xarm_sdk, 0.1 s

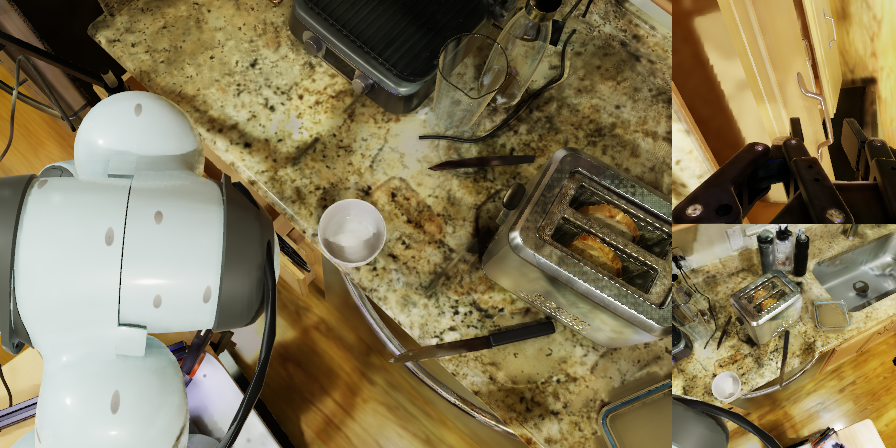R 229 414 -30, 31 16 -94, -94 15 -29, 35. Camera 238 -47 1018, 17 22 -96, 79 -61 0
arm.set_servo_cartesian([228.8, 413.9, -29.9, -162.7, 11.6, -95.6])
arm.set_gripper_position(334)

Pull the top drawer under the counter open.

arm.set_servo_cartesian([261.4, 388.4, -16.2, -172.2, 16.7, -122.5])
arm.set_gripper_position(204)
